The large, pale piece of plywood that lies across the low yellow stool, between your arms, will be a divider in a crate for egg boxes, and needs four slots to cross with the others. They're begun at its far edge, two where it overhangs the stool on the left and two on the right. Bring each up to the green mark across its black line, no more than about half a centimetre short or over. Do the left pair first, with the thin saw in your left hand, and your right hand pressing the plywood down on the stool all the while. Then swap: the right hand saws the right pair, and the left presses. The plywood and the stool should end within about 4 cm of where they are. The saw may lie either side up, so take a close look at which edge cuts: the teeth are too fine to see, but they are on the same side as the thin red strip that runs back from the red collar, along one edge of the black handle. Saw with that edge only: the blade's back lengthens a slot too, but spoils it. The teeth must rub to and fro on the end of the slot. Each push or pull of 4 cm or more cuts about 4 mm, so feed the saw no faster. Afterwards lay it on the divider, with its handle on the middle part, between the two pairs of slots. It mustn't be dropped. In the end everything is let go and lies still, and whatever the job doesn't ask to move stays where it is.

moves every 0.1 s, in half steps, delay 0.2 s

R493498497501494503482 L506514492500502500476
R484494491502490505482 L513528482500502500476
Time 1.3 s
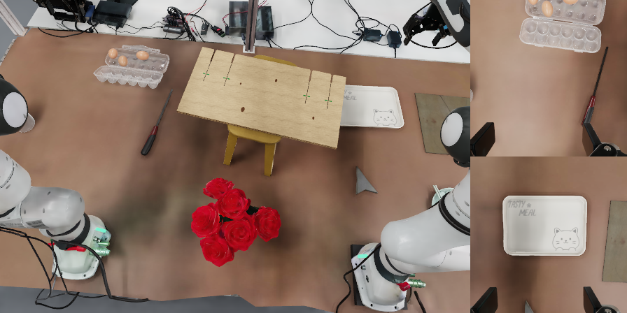C564 R659694447501600500600499498088e643638330 L379678456498600502600502500088e376632338

R472490485502480510484 L524548467503506499477
R460486477504474515500 L531564451505506498494
R452482471505470518500 L535568437505508498500
R449480463507468519500 L539570425505508498500
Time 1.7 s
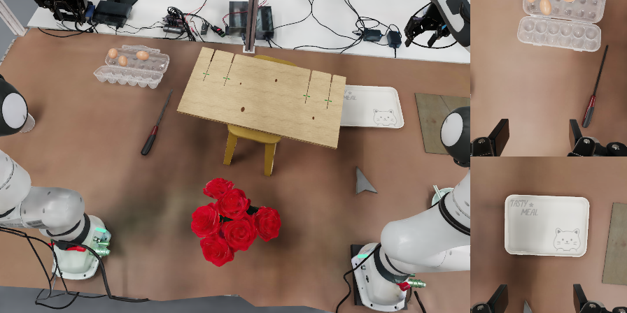C564 R657694447499600500600501505070e642638329 L381684455498600501600502498064e376632335

R450478460507468519500 L538570421506508496500
R451480458509468519500 L540572422506508496500
R461484465509474515500 L532554435506506496500
R463486466509474515500 L532554435506506496500
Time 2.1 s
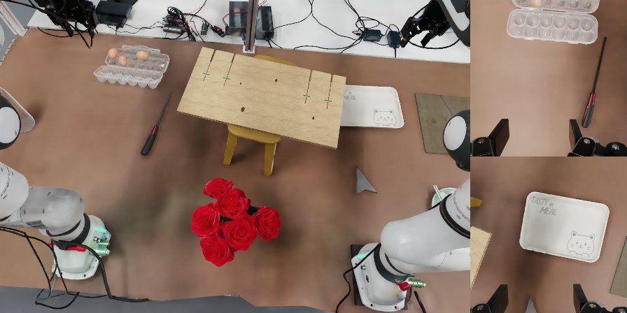C564 R650691444490600502597509522070e642636325 L387696446497600503600503493064e376629326

R460486468510474516500 L535556437507506494500
R456486467511470518500 L539564434507506494500
R464488473511476514500 L533552442505506494500
R463486470511476514500 L534552441505506494500
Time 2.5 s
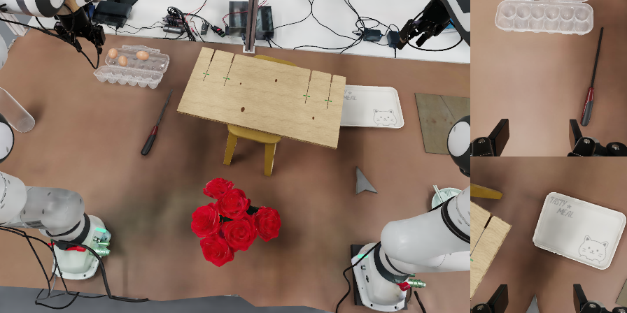C564 R645689441485599503593513533070e641634321 L391704441498600504600503490064e377628319

R460484468513476515500 L535554439507506494500
R454482466514472517500 L538562436507508494500
R465486471513478515500 L532548444506506496500
R464486468513476515500 L533550442506506496500
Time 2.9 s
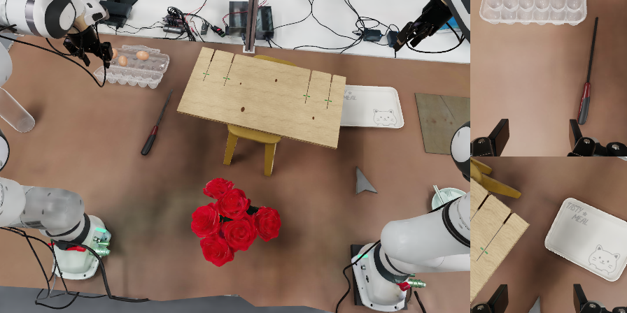C564 R640688438478598505588517545070e641632317 L395714434499600505599502487064e377628313

R462486467513476515500 L536552441507506494500
R456484467515472516500 L540560437507506494500
R465486471514478513500 L532546444507504494500
R465484471516478514500 L532548444507504494500
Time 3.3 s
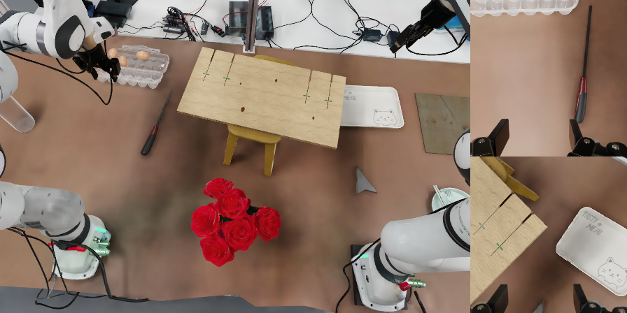C564 R635686435472596506580520556070e640631313 L399723428499600506599502484064e377628309

R461484469518476515500 L533550442507504494500
R458482467518474515500 L537558438507506494500
R465486471514480513500 L531544446506504496500
R463486470517480512500 L531546446506504496500
